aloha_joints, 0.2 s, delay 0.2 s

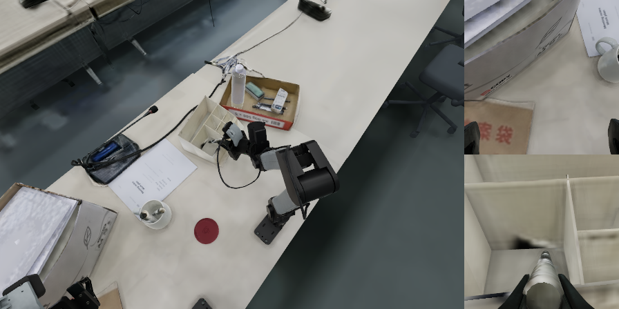R joints -29 86 22 32 -37 -20, 344 -305 78, 88 20 -43, 22 -98 -2, 20. L joints 23 65 83 -76 18 27, 246 275 294, 57 -10 -81, -17 -98 0, 92. Camera 40 -7 830, 28 -34 -90, -75 -66 1
[0.397, 1.137, 1.441, -1.334, 0.322, 0.479, 0.93, -0.504, 1.506, 0.377, 0.563, -0.650, -0.348, 0.20]

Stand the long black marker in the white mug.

[0.397, 1.137, 1.441, -1.334, 0.322, 0.479, 0.94, -0.505, 1.490, 0.386, 0.561, -0.647, -0.344, 0.00]
